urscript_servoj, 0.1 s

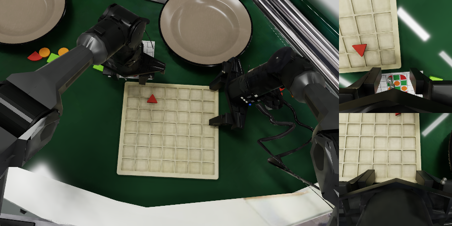R joints 12 122 -76 39 53 73, 365 -105 21, -5 50 -86, 100 10 0, 76. L joints -26 128 -99 -1 66 -25, 397 100 32, 4 -2 -100, 1 100 -2, 47. Camera -7 -1 865, 37 0 -93, 12 -99 5
servoj([0.2048, 2.1341, -1.3327, 0.6770, 0.9296, 1.2706]) # right
rq_move(24) # right
servoj([-0.4616, 2.2311, -1.7241, -0.0247, 1.1546, -0.4395]) # left
rq_move(111) # left

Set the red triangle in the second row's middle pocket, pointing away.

servoj([0.2048, 2.1642, -1.3176, 0.6678, 0.9278, 1.2756]) # right
servoj([-0.4985, 2.2271, -1.7444, -0.0246, 1.1593, -0.4858]) # left
rq_move(11) # left
